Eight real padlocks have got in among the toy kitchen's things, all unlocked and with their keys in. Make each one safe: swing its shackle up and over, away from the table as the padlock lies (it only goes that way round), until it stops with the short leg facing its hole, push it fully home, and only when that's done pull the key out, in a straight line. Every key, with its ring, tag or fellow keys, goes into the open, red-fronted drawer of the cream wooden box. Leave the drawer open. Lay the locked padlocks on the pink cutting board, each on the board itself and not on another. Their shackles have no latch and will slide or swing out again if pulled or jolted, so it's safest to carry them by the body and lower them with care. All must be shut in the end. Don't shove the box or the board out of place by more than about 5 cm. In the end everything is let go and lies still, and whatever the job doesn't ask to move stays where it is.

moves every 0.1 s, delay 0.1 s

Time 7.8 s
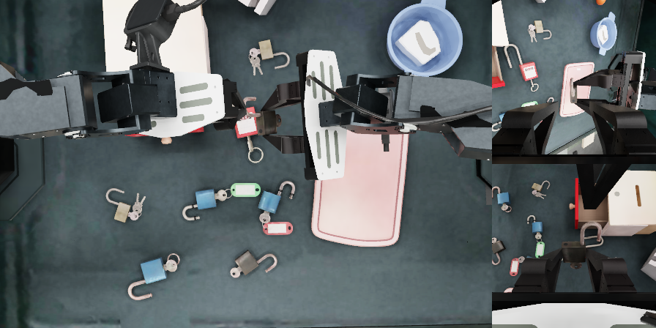C591 R510673265438579497493499600031 L501658268561579505421561493039

R500500498
hold
hold
hold
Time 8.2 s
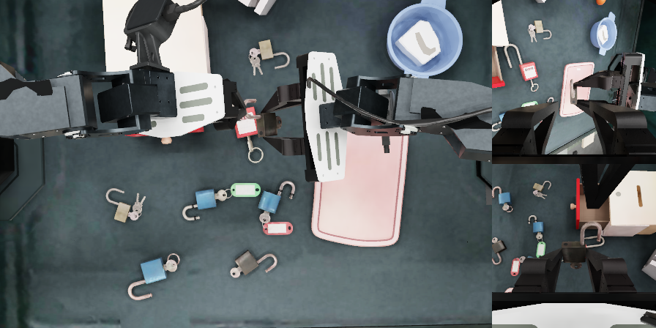C591 R510673265438578496493499600031 L501658268561579505421561493039

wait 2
L505508501498498500494
L511515502497497499494
L514522502496496500489
L514526502496495501489
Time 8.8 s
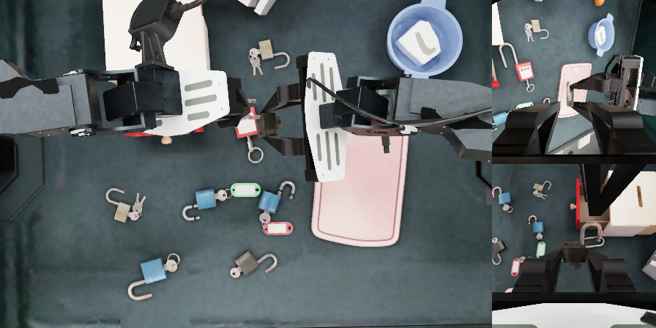C591 R510673265438578496493499600031 L504660269563577505423563489030

L510522501497497501489
L506516500499499501489
L503512499499500502489
L500509499500500502491
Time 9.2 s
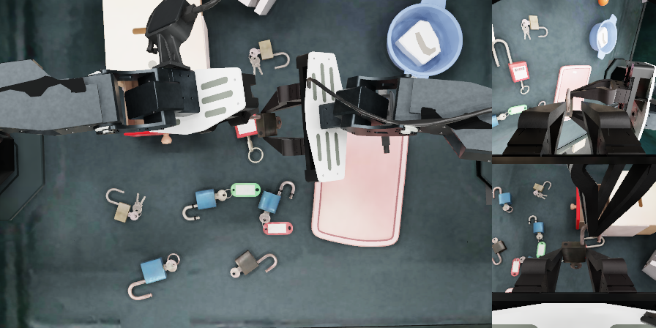C591 R510673265438578496493499600031 L507664270563577505424563486016

L500507499501502501493
L500506499503505501494
L502502499514518501495
L503500500524530502500
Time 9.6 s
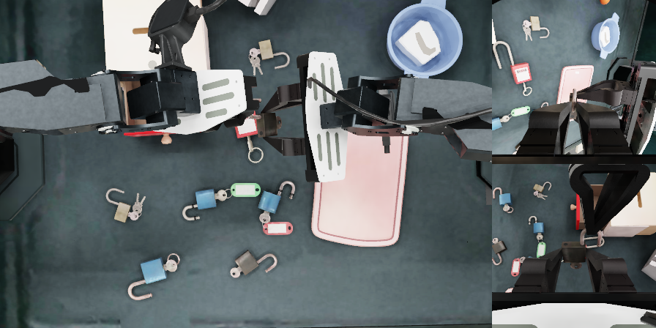C591 R510672265438578496493499600031 L507665270563578505422563496004

L505499499532541502500
L505498497537547502500
L504499496539550503500
L504500495540550503504
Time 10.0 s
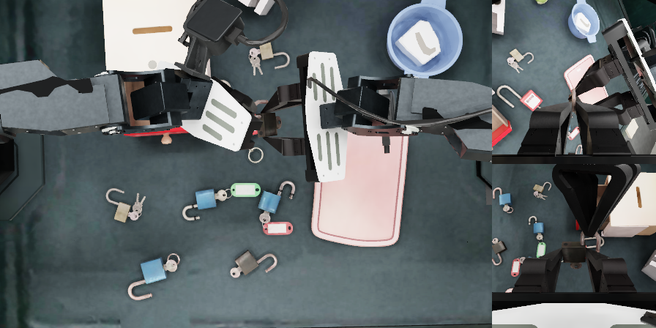C591 R510672265438578496493499600031 L508664268563578504438546564003

L503501494540550502500
L503501494541551502500
L502501494540551502500
L501501494540550502500
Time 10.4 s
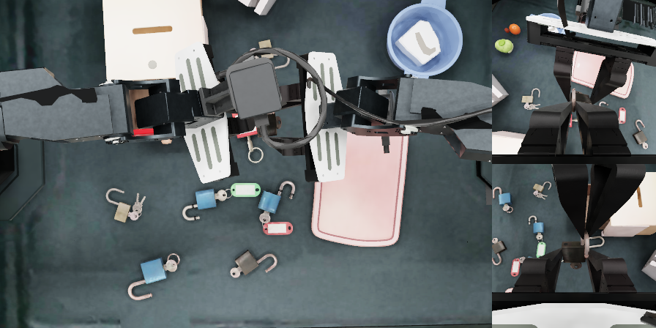C591 R510673265438578496493499600031 L508664266562578505486505599003

L500502494540550502500
L499503494540550502500
L498503494539549502500
L497503495538549501500
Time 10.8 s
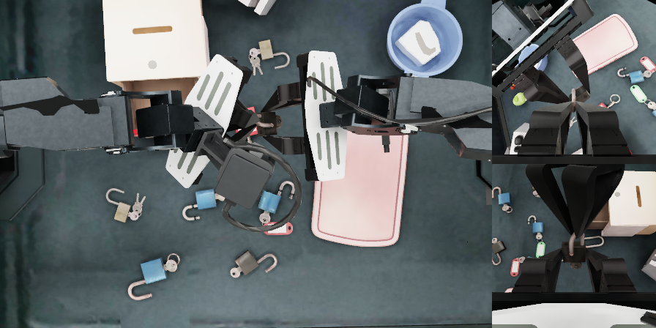C591 R510673265438578496493499600031 L507665264561579505549457576003

L497503497534544501500
L496502497531540500500
L497501498523531500500
L497500499518523499500
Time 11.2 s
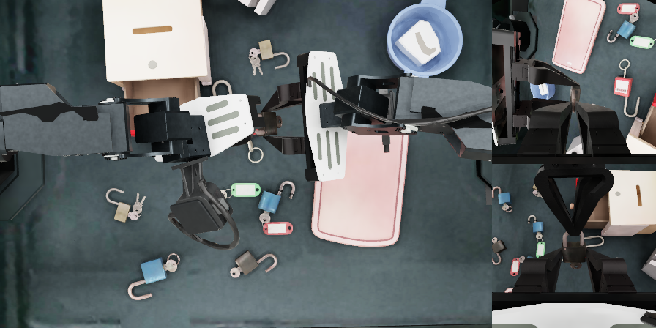C591 R510673265438579496493499600031 L506667264561579506579439509003

R499498499 L500502499509513499500
L501503499505507500500
L503505499502503500500
L505507499
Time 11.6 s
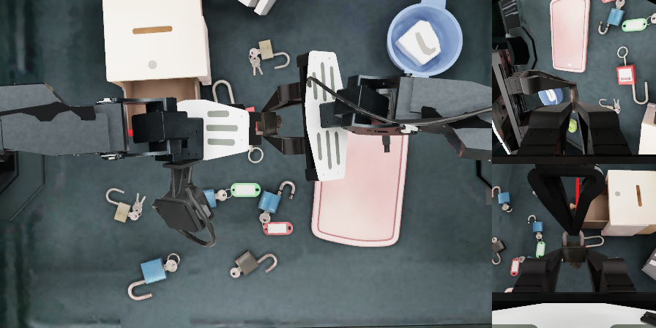C591 R510673265438579496493499600031 L506667264561579506579439497004

L506509499
R499499499 L506510499
R498497499 L505508499
R497496500 L504507499
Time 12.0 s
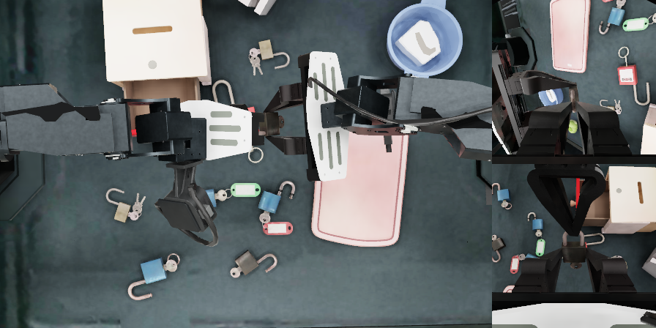C591 R511674265440580496493499600031 L507668264561579505579439496004

R496495499 L503506500
R496495499 L503506499501501500504
R496495499 L503507500
R496494499 L503505500
R496495499 L503506499
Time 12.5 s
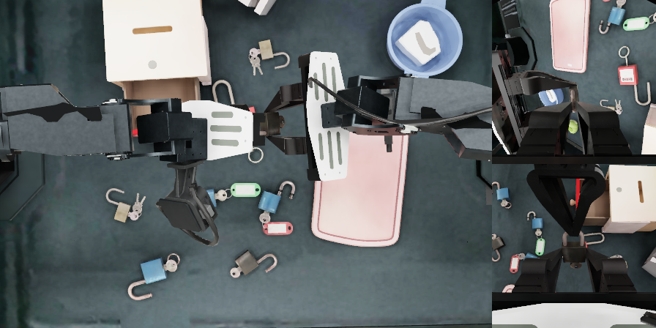C591 R511674265440580497493499600031 L507668264562579506579439496004

R496495499 L503506499
R496495499 L503506499
R495495499 L502506499
R496494499 L502506499
R496495499 L503506500
R496495500 L503505500
R496494499 L502506499
R496494499 L502506499500501500527
R496495499 L503505500500501500527
R496495500 L501506499500500501517
R499496503 L499505499
R499498504 L499503499
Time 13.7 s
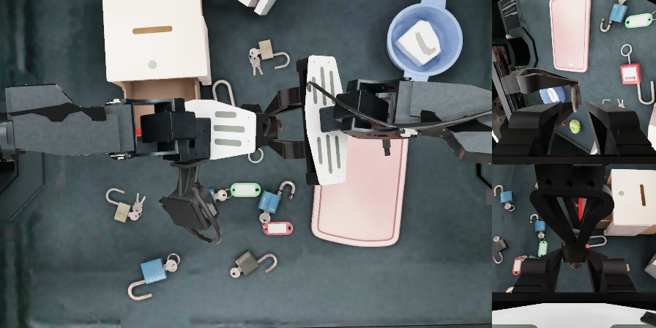C591 R510673264438579496492500600031 L508669265562578506578438494030

R500498504 L499502498
R500499504 L499502498
R500499502 L496498498
R500500502 L493493499
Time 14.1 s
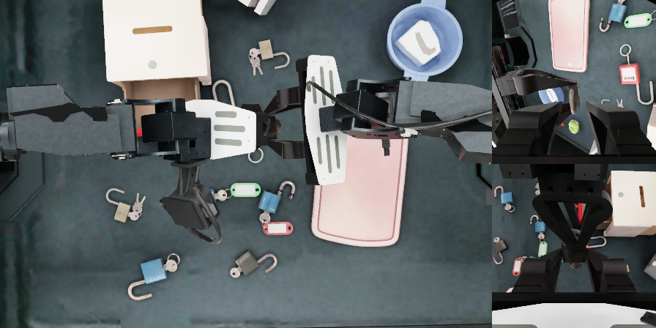C591 R510673264438578496492499600031 L508670265562579506579439494030

R501500502502498500490 L488483499499500499500
R501500502504496501490 L483474498499500497500
R500499500515481503490 L482476497497496488500
R499500497525467505490 L483483497496493481500
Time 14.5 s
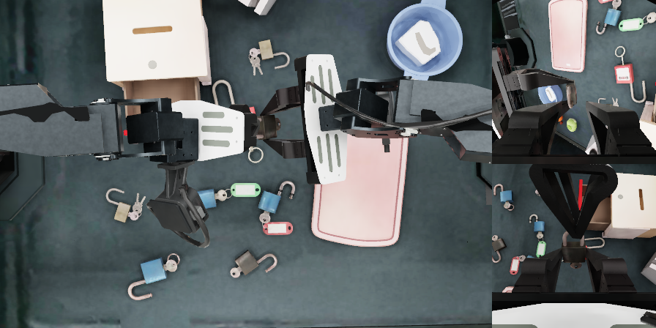C591 R510672264437578496482491598031 L502665264564577506577437497030

R500500496532459507490 L487490497495494480500
R502502497535456507490 L490494495496497482500
R503501497537456508490 L495496496498498489500
R503503498538457508490 L498496496499500495500
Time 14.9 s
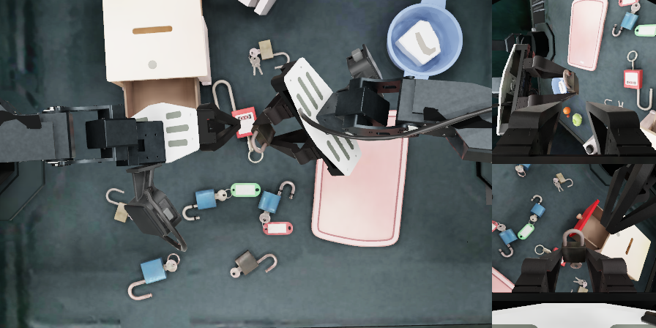C591 R509672262432573492438449560031 L499664263577563508563422506030

R503503498540457508490 L500495497
R503502499540458508490 L500495498
R503502500541459508490 L500496499
R503502500542459509490 L500496499
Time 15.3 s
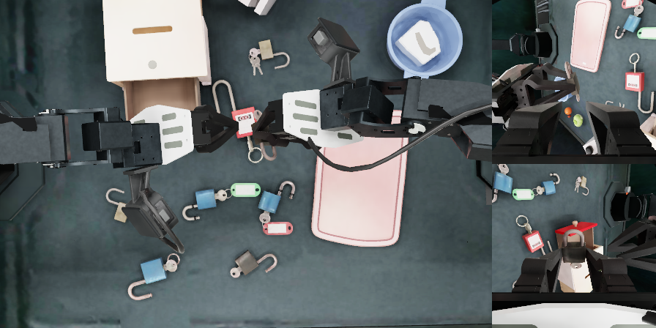C591 R509672261428569490432428487031 L499664263578563507562422506030

R503502501543460509490 L500497499
R503501502543462508490 L500498499
R504501503544463508490 L501498499
R504501504545464508490 L501498499
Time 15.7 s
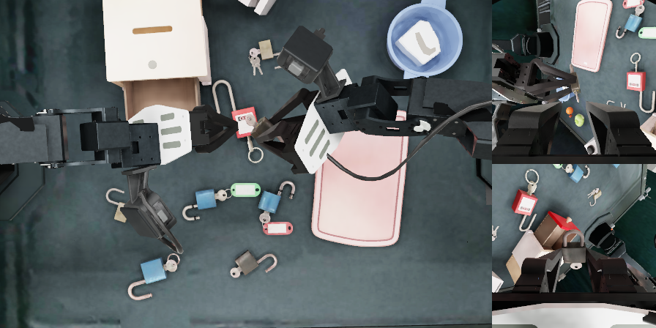C591 R510672262425566490461444427031 L499663263578562507562422505030

R504502504543466507490
R503502503541469507490
R503502503527480504490
R503502501513490502490
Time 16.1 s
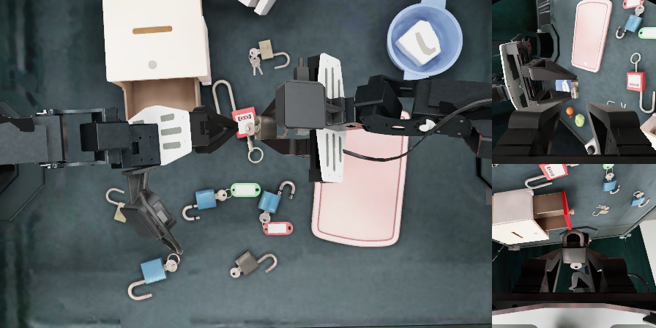C591 R510672263422562491507495400031 L499663263578562507562422505030

R504502501505497501490
R504502501
R503502500
R503503500
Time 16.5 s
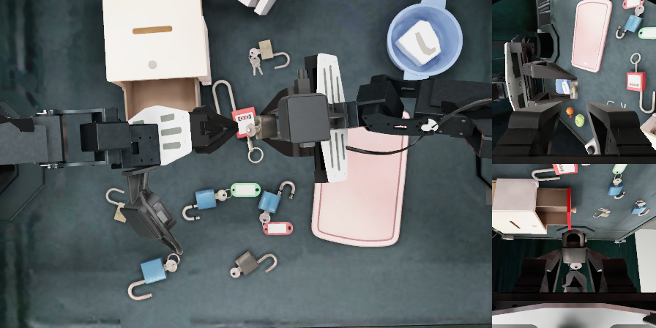C591 R510672264422562492510499400031 L499663262578562507562422505030

R503503499
R503503499
R502501500
R501502500
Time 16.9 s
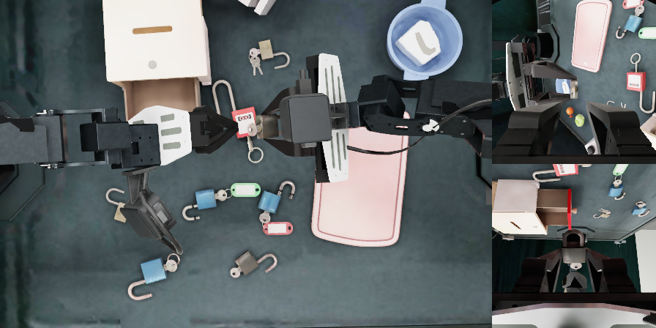C591 R511673264422562492510499400031 L499663262578562507562422505030

hold
hold
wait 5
L506506500500500500494
L513510500500499500494
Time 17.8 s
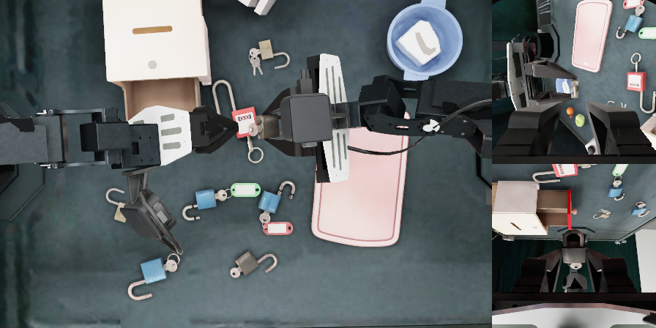C591 R511673264422562492509499400031 L499663262578562507561421505028

L518514499500499500489
L519515499500500500489
L517514500500500500489
L514513501500500500491
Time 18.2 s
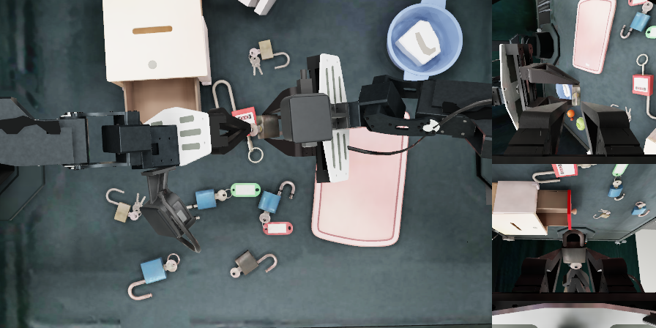C591 R511673264422562492509499400031 L504667263578561508561421505015

L509510501499499500493
L505505500499499500495
L502502501
L502500501
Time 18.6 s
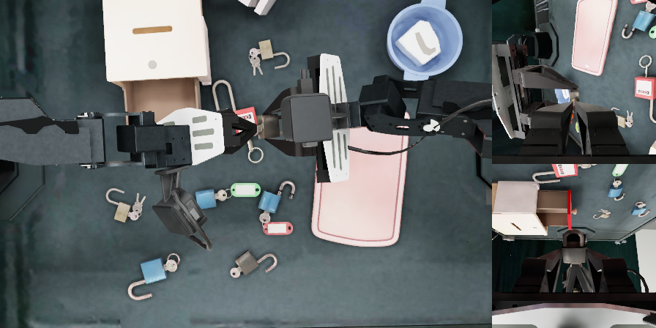C591 R511673264422562492509499400031 L507669263578562508562421505002

L501500501
L500499501
L496496501
L492492500
L485487500
L479483499
L478483499
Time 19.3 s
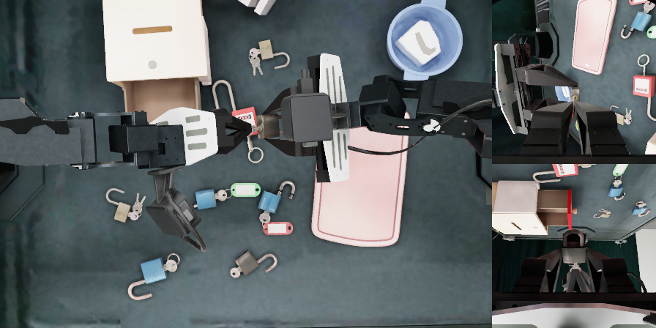C591 R511673264422562492509499400031 L504667263578562508561421505001

L478486499
L485495499
L491502499
L495506499
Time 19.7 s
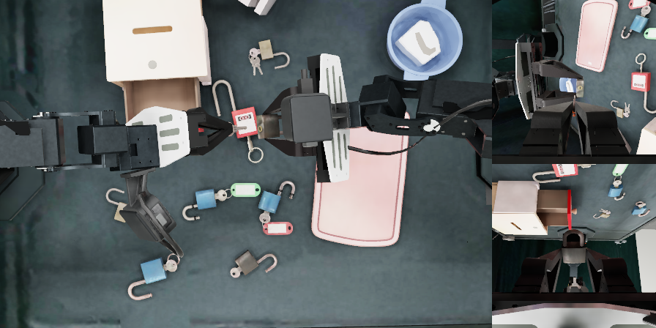C591 R511673264422562492509499400031 L499661262579560508560420506001

L496505499
L496506500
L496505500
L497504500
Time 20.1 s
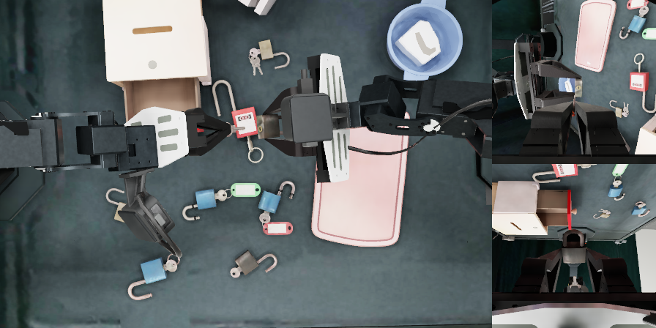C591 R511673264422562492509499400031 L498661262579561508560421506001

L498503500
L499502500
hold
hold
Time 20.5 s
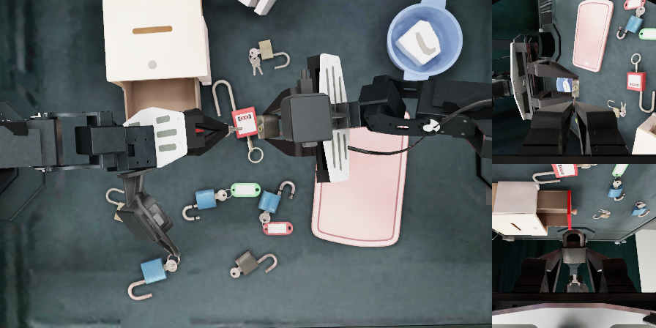C591 R511673264422562492509499400031 L498662262579561508561421506001

hold
R505508498499500496490 L496506504501500503500
R510515495497500492490 L493512508502500507500
R524534492496500482490 L483524518502498514500
R536550490495501474490 L475534526502497520500
R548558493497503468490 L465543531501497526500
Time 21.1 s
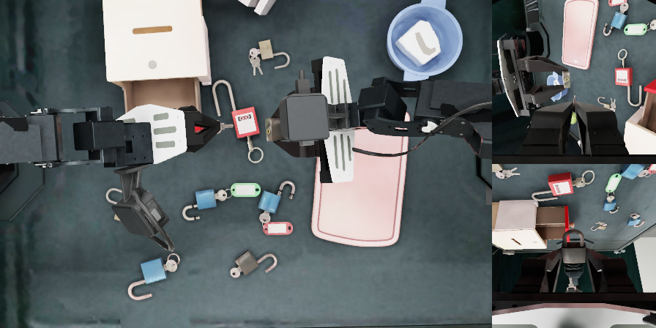C591 R516679263431571491507494400031 L494667264572569509569428504001

R555559497500505465490 L459548529500498530500
R554553502503506468490 L456548524497499529500
R550548506505507472490 L455546519495500528500
R537541506504505480490 L464547513495500522500
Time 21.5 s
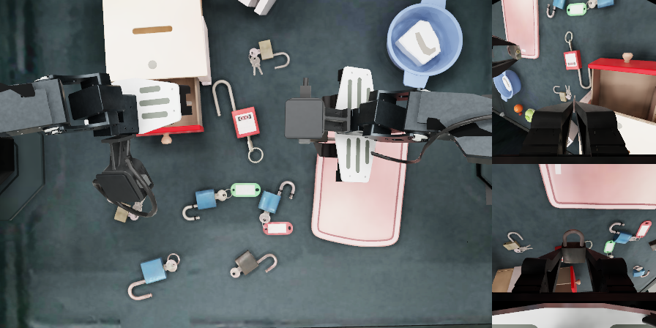C591 R532698263462592495496493400031 L479682273545589508589454505001

R526536504504503487490 L473548508495500516500
R515529502502501493490 L483546504497499510500
R508525498501500497490 L490543503498499505500
R506521497 L495536503
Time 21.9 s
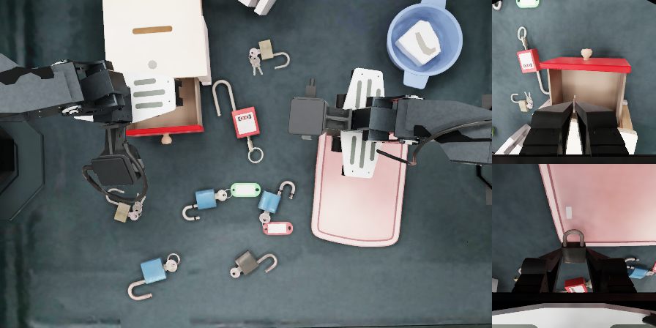C591 R540709266475597500490498400031 L471697275529596503595471506001

R505518497 L496531503
R504514497 L497521503
R504511497 L497515502
R505507497 L498509502
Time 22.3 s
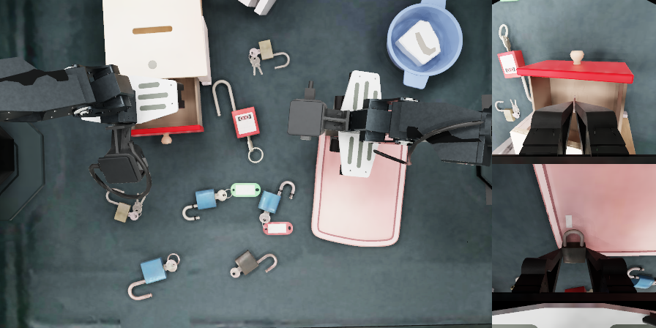C591 R540714266475597501490498400031 L470706275529596502595471506001

R505504497 L498507502
R505504497 L498505502
R505504497 L498504502
R504504497 L498504502
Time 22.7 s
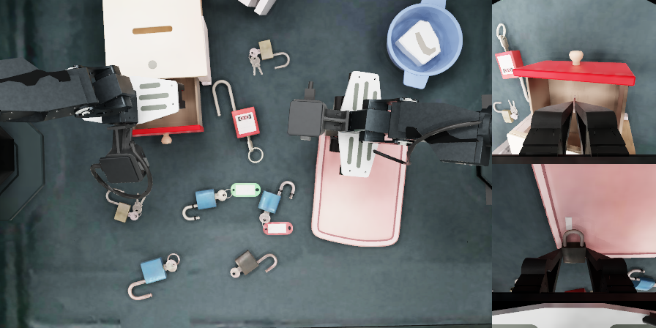C591 R540714266475597501490498400031 L470706275529596502595471506001

R503503498 L498503502
R502502499 L498503502
L499501502
L499501501
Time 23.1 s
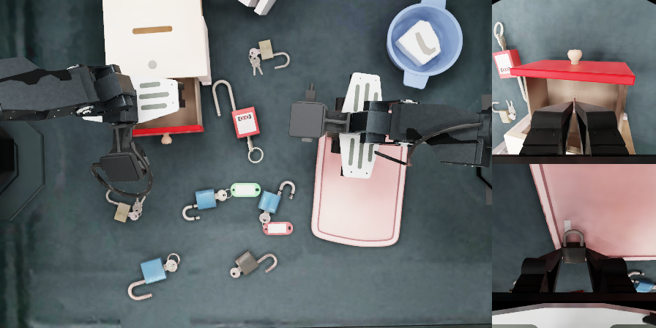C591 R541715265475597501491498400031 L470707275528596502596472507001

hold
hold
R501501499500500499514 L500500500501500500516
R501500499500500499510 L499500500500500501516
R501501499500500499507 L500500500500500500510
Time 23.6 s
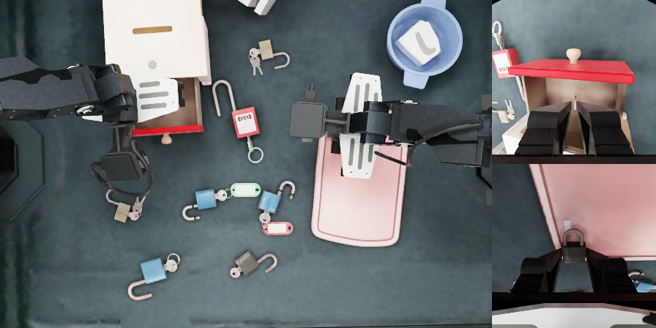C591 R541715265475597500491498400036 L470707275528596502596472507011

R501501503
R501501503
R502501502
R501501503
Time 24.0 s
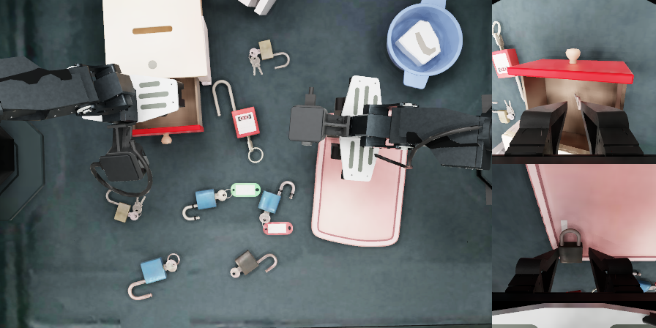C591 R541715264475597500492498400039 L470707275528596502596472507016

R501501502
R501500502
R500495502 L501495500
R500490502 L501490500
R494480499501495497500 L503476500
R484468496503489496500 L505463501
R469464489506477492500 L509454499498491497500
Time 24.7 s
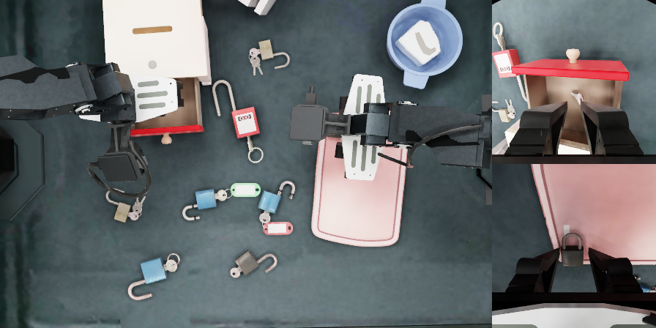C591 R542711265483599501495500400039 L469702275526596502596474507016

R461468482507467488500 L510450498496482495500
R457477474508460484500 L515452494491469493500
R455482470509459482500 L519455491487459491500
R457487467509459480500 L523461488483452489500
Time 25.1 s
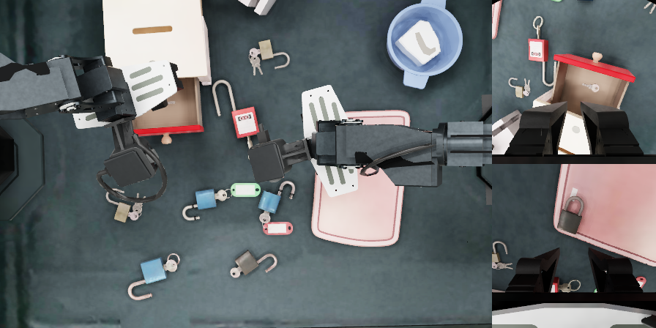C591 R532706260501600506533505406039 L472689274530595503588471538016

R459489464509459480500 L524463486481450488500
R465491462508461479500 L524465485478449488500
R469493460508463479500 L526465485477450487500
R475492459507466480500 L524466484476453487500
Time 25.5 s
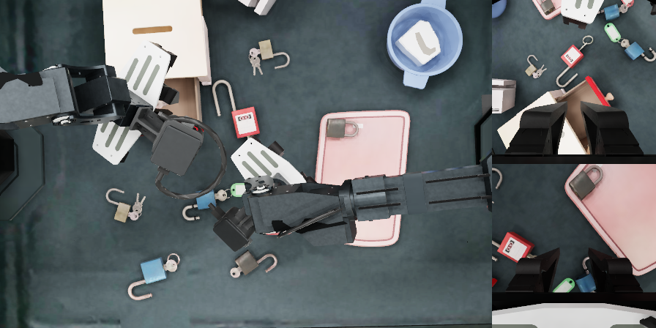C591 R521706249524594523574498433039 L480679270540592502540480590016

R480492459506470481500 L522466484476457488500
R487491467504478487500 L517471487482469490500
R491490475502485493500 L513477491488479492500
R493489486500492499500 L508483494494490494500
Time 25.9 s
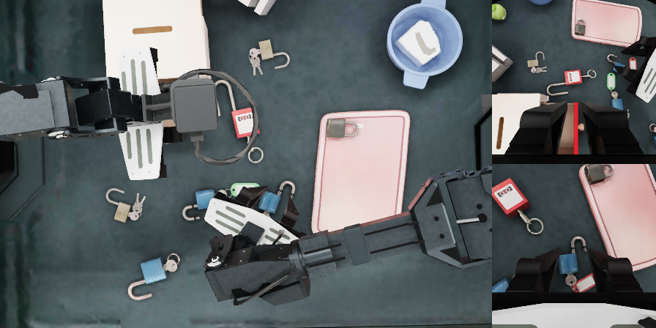C591 R516707237537583541589480460039 L487671265550587501486507599016

R493488491499496502500 L506486497498497495500
R494488493498498504500 L504488499500500496500
R494488493498498504500 L504489499501500497500
R494487493498498504500 L504489499501501497500
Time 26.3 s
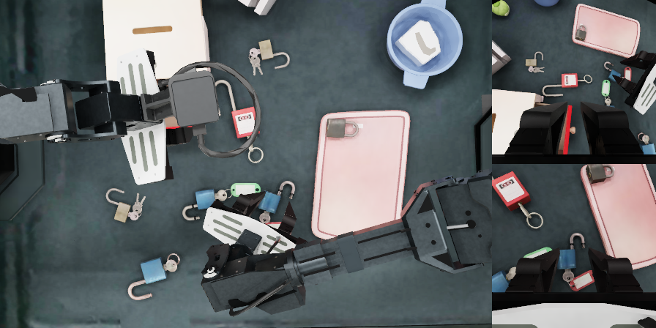C591 R516707237538582542590479461039 L487671265551586501483509598016

R494487493498498504500 L503490499501501497500
R496489495498498503500 L502492498
R498491495499498502500 L501496499
R498492497 L501498499
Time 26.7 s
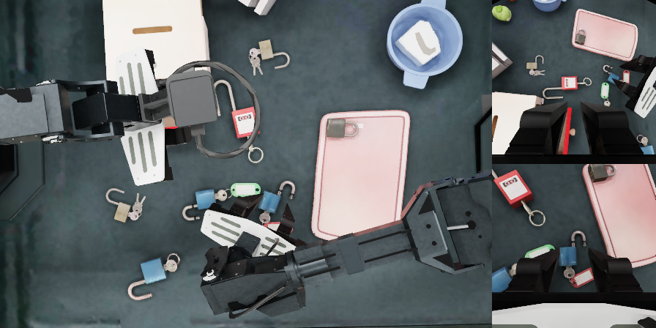C591 R515706236536583542590480462039 L488668264552585501483509598016

R499494498
R499496499
R500498500
hold
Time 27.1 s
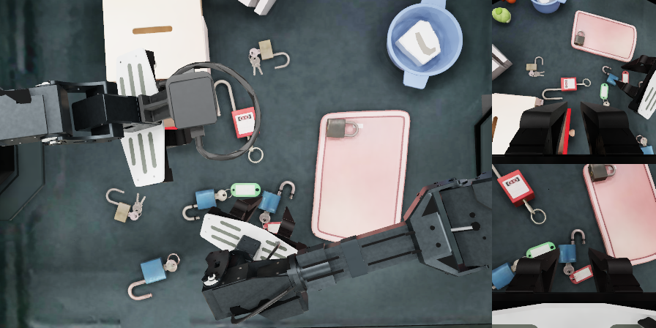C591 R515705235535584542591481463039 L488668264553585501483509598016

hold
hold
hold
R499503500495499503512
R499505501491499506512
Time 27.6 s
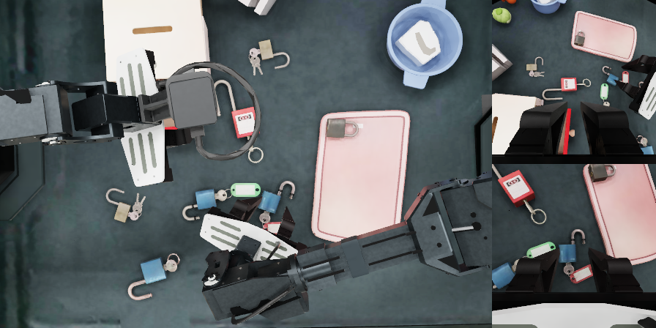C591 R514705235533585541592482464044 L488668264553585501483509598016

R498508501482499513507
R499511502474499518500
R499512504474502521500
R500515504476505520500
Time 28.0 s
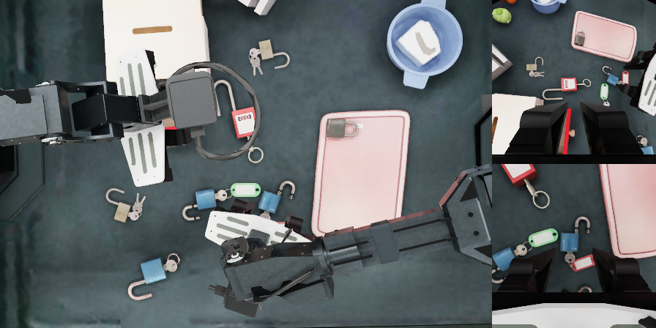C591 R514706233517596520595489471051 L488668264553585501483509598016

R501521502484505514500
R503525503491504507500
R504527503496503502500
R504526503
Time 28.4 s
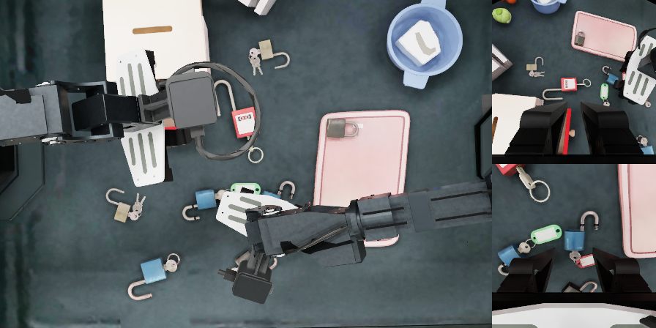C591 R513711233501600501595500469051 L488668264553585501483509598016

R503521505
R503519505
R505517506500502496500
R505516506500501496500
